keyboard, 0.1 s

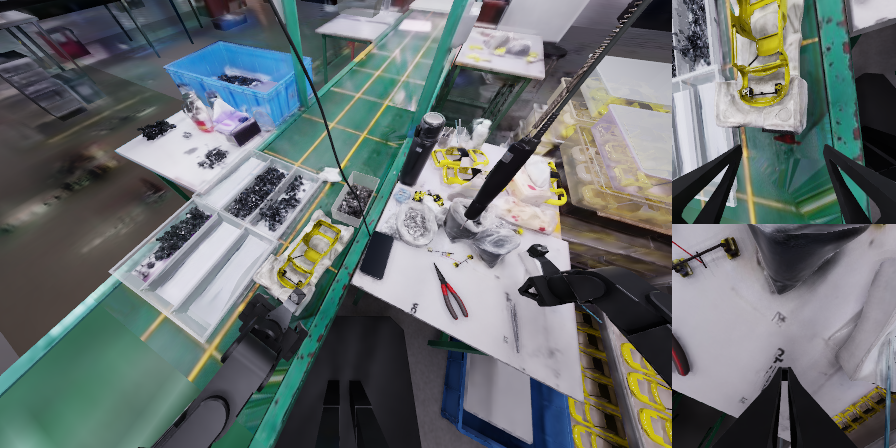R 511 545 101, -2 99 10, 99 1 14, 7. L -139 501 44, -1 88 48, 78 31 -54, 93. Base. Camera 599, -1 86 51, 100 1 0

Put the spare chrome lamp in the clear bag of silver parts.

R> a1 s1 x7
